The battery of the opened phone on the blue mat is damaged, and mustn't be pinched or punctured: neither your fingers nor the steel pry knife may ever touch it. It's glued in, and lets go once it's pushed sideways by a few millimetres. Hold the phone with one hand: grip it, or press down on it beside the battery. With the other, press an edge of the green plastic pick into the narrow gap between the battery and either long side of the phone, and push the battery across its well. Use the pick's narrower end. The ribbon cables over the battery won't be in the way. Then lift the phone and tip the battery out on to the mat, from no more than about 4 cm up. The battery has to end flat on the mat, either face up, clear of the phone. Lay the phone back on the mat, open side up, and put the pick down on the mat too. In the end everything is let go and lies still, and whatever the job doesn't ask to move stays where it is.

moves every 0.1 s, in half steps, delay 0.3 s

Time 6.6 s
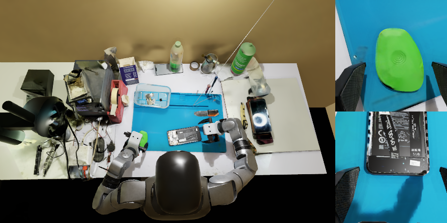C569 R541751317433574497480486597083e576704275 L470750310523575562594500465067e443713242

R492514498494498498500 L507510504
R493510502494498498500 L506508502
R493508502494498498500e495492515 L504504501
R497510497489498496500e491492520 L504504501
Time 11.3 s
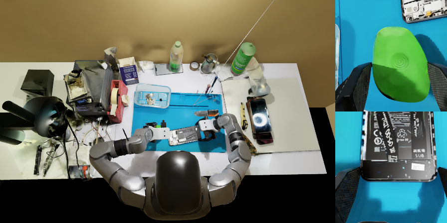C569 R539754319436575486479501598079e571702283 L493740318527590533495536407055e443690285

R501504496 L526496523505536523490
R501504496 L524496524505534523490
R499504496e503492505 L525494527505536523490
R501504496e503490505 L529492528505536523490
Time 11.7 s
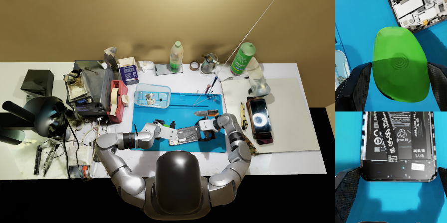C569 R539754319436575486479501598079e571701283 L498740319522593528471534410055e449686291

R499504496 L526492529507536523490
R501504496 L526492529508536521490
R501504496 L524492529508536521490
R501504498 L526492529506536521490
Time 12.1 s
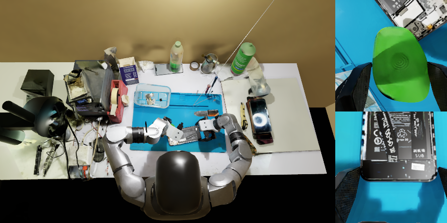C569 R539754319436575486479501598079e571700284 L504741321515596524443528422055e458681296

R501504496 L526490529508536521490
R501504496 L524490531508536521490
R501504496 L522490530508536521490
R501504496 L520490530506534521490
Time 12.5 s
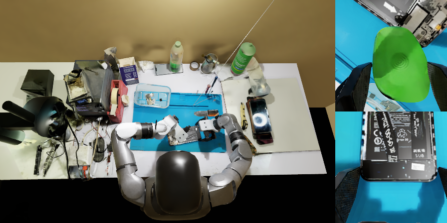C569 R539754319436575486479501598079e571700284 L510741323508597522423520439055e466679299

R501504496 L513490525506522514490
R501504496 L509488524506520513490
R501504496 L509488524507518511490
R501504496 L513486525507520511490
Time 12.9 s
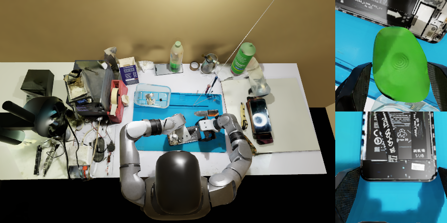C569 R539754319436575486479501598079e571700284 L513742325502598521411512455055e472678299

R501504496 L507486523508514509490
R501504496 L508488521508516509490
R501504496 L508488521507518511490
R501504496 L512488523506522513490
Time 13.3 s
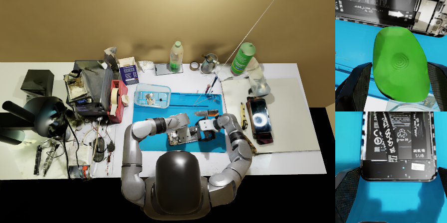C569 R539754319436575486479501598079e571700284 L515742326498598522405505468055e477678299

R501504496 L505486523506514508490
R501504496 L501486521507504504490
R501504496 L498486518506498500490
R501504496 L501486517507496498490
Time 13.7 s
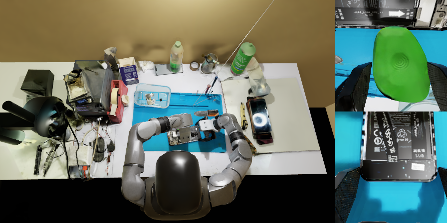C569 R539754319436575486479501598079e571700284 L516742326495597523402500480055e479678299

R501504496 L501486517507496498490
R501504496 L501486517507496498490
R501504496 L500488513
R501504496 L501492509
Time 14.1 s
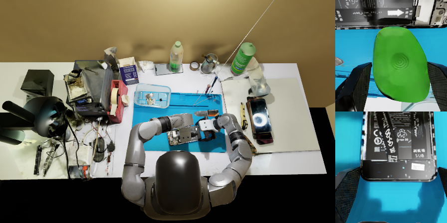C569 R539754319436575486479501598079e571700284 L516742327494597524402499480055e480678299

R501504496 L503496505
R501504496
R501504496
R501504496
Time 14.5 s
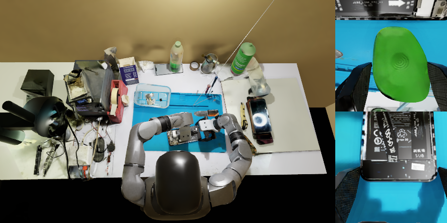C569 R539754319436575486479501598079e571700284 L516741328494597526402500479055e480677299

R501504496
R501504496
R501504496
R501504496 L504506495
R501504496 L507512492
R501504496 L507516490501500503490
R501504496 L503514490
R501504496 L498516493
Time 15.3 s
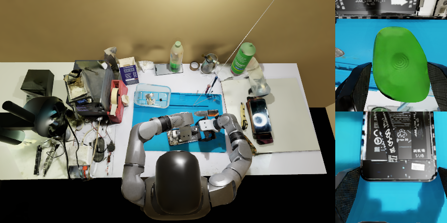C569 R539754319436575486479501598079e571700284 L518741328495596526402501479055e481677299

R501504496 L496518494
R501504496 L496518494
R501504496 L494516498
R501504496 L494516498
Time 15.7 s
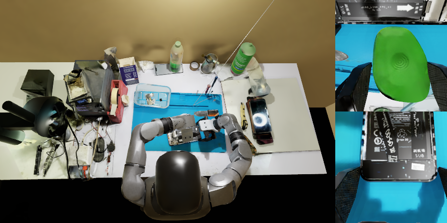C569 R539754319436575486479501598079e571700284 L518743327494596527402500479055e482678299

R501504496 L494516498
R501504496 L494512498
R501504496 L494508498
R501504496 L495508496
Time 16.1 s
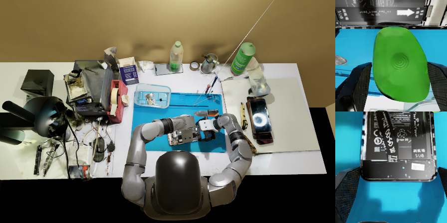C569 R539754319436575486479501598079e571700284 L518744327494596527402500479055e482679299

R501504496 L495508496
R501504496 L495508496
R501504496 L497504497
R501504496
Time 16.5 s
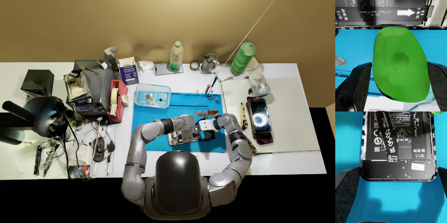C569 R539754319436575486479501598079e571700284 L518745327494596527402500479055e482680299

R501504496
R501504496
R501504496 L498504499
R501504496 L500506500
R501504496 L501506496
R501504496 L502506492
R501504496 L502506488
R501504496 L504506482
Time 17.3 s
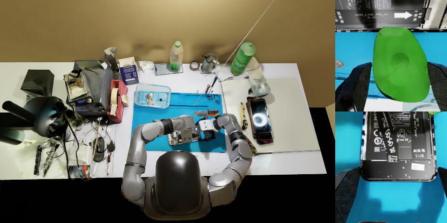C569 R539754319436575486479501598079e571700284 L518746327493596527402499479055e482680299

R501504496 L505508478
R501504498 L505508477
R501504496 L505508477
R501504496 L505508478494504500490
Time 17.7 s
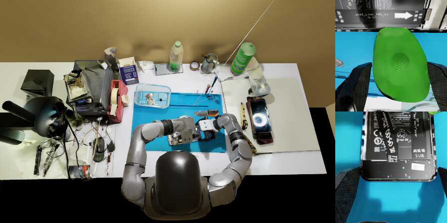C569 R539754319436575486479501598079e571700284 L518745326493595529403500477055e482680299

R501504496 L506508481494504500490
R501504496 L505508485494502500490
R501504496 L505508485494502500490
R501504496 L504508487494502500490
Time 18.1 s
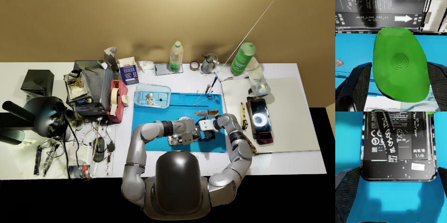C569 R539754319436575486479501598079e571700284 L518745326493595530403500477055e482680299

R501504496 L503508484494502498490
R501504496 L503508484494502498490
R501504496 L505508485494504498490
R501504496 L504508487494504500490
R501504496 L504508487494504500490
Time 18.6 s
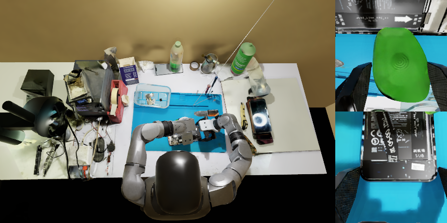C569 R539754319436575486479501598079e571700284 L518745326493595530403500477055e482680299

R501504496 L502506488494502500490
R501504496 L502506488
R501504496 L504506487
R501504496 L500492500
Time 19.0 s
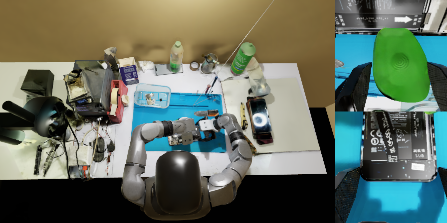C569 R539754319436575486479501598079e571700284 L518745326493595529403500477055e482680299

R501504496 L496478513
R501504496 L482474503495488490490
R501504496 L468474500500470481490
R501504496 L455476490502460475490
R501504496 L457482478500462475490
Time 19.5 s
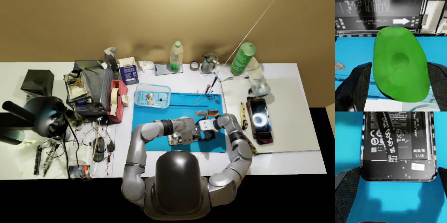C569 R539754319436575486479501598079e571700284 L517744325494597525403499478055e479679299

R501504496 L450482473500460475490
R501504496 L446484472500460473490
R501504496 L440486472500462473490
R501504496 L438486472502464473490
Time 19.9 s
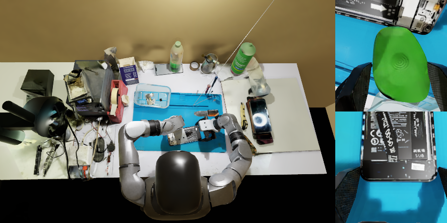C569 R539754319436575486479501598079e571700284 L506742323500597524412511453055e466678298

R501504496 L464486480502476482490
R501504496 L475488486502476482490
R501504496 L474488490502470480490
R501504496 L462490488502460475490
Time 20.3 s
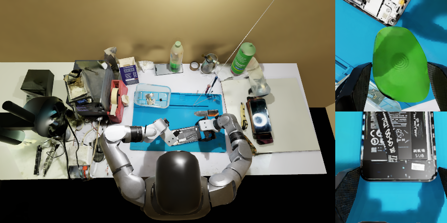C569 R539754319436575486479501598079e571700284 L494740318508597524429522433055e450678293

R501504496 L466490487502462473490
R501504496 L470490490502462473490
R501504496 L471490493504460476490
R499490497514502502490 L475492494504460476490
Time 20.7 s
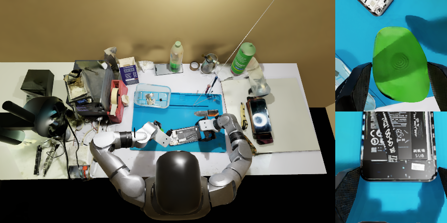C569 R539754319436575486479501598079e571700283 L486741315515596525450529418055e442680286

R498474499530502505490 L474492496504460476490
R490468499540504507490e554470456 L476494496504460474490
R484466503544504508490e545470460 L480494498504460474490
R475466507548506509490 L482496498502460475490
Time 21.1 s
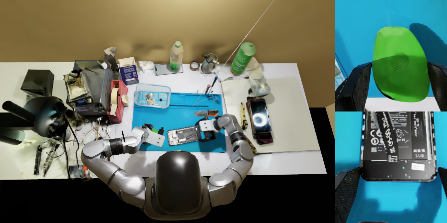C569 R540753318435576494481491598079e575699280 L481741313521593529477534409055e436681278

R472466510548508509490 L481496500502460475490
R470462514551510506490 L482496503504460476490
R469460517551512506490 L484498503504460476490
R469462517551512506490 L486498504504460476490
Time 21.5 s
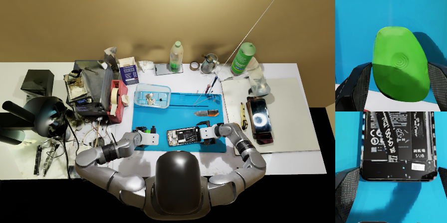C569 R538751316434574512485470594079e582695273 L477742311526591533502534406055e432682272

R469464517551512504490 L484500503501458477490
R469466517552512502490 L488500505501458477490
R470468515551514499490 L488502505502458475490
R470470515551514498490 L488504505501458477490
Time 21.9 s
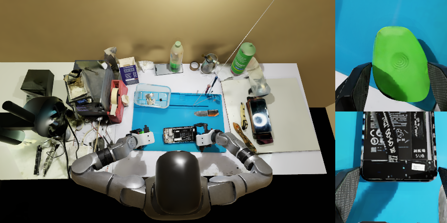C569 R532747317435565539493444582079e585695266 L474744311529587541533531411055e430683266

R467470512551514498490 L490502505503458478490
R469474511550512495490e483544474 L494502506503458478490
R472474510550512495490e477548474 L494504504502458475490
R475474511551512493490 L494506504502458475490
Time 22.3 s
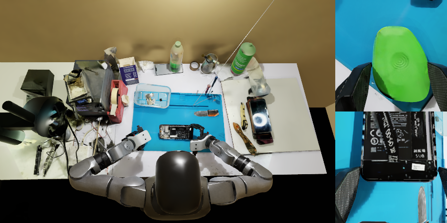C569 R527745318440553560499424565079e584699262 L472746310529583548559524423055e429685262

R479474512554510490490 L496506505502460475490
R477478507552508489490 L498504506501460477490
R480480504550506487490 L498504506501460477490
R486482504549504484490 L499506504499458477490
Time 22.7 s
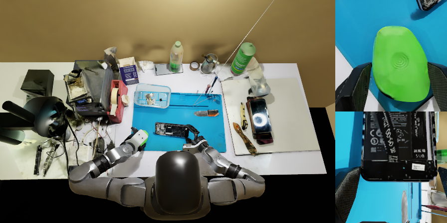C569 R523743319446539575500411546079e580706258 L471748310528579554577515438055e429687259

R489482501549500484490 L499508504499458477490
R492480499547498484490 L498510506500474485490e506528483
R494480498546496481490 L497514503502488492490e504524487
R497476497541494477490 L495512503
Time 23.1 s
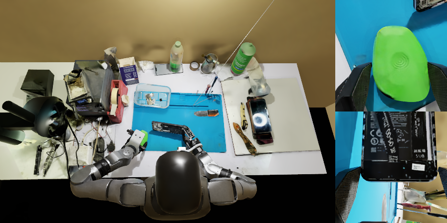C569 R520741320451519585492402517079e575712257 L471750310524576560592501461055e429691257

R499476497536494478490 L497508503
R500478500527494481490 L500506500
R501480503522496484490 L501506496
R500480500519496485490 L501504496
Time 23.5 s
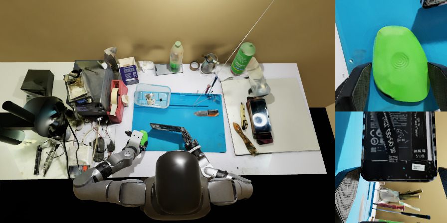C569 R518738319449507586482402497079e573713257 L470752312523575562594499466055e430694255

R500480500519496485490 L502502494
R500480500519496485490 L502502494
R500482500516496488490 L502502494
R498486499511496493490 L502502494
